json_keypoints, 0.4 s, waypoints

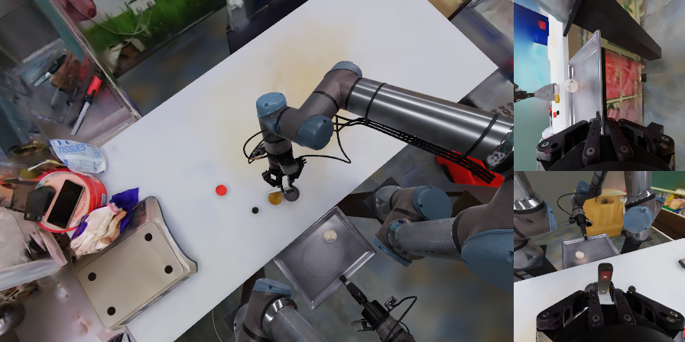R 321 -41 162, -60 21 -78, 32 95 1, 26. L -104 -13 -18, 80 1 -60, -60 0 -80, 7. Camera 332 78 904, 12 -10 -99, -62 -78 0
{"right": {"points": [392.5, -65.8, 254.7, 313.7, -62.6, 161.3, 328.3, -19.1, 161.8]}, "left": {"points": [-200.9, -14.7, 53.7, -112.4, -13.4, -28.5, -96.5, -13.4, -7.0]}}

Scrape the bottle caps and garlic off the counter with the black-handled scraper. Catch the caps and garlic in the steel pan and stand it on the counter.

{"right": {"points": [269.9, -25.0, 255.3, 195.0, -11.5, 162.0, 200.9, 8.0, 162.3]}, "left": {"points": [-201.5, -14.1, 54.0, -111.2, -12.9, -25.6, -99.3, -12.9, -9.6]}}
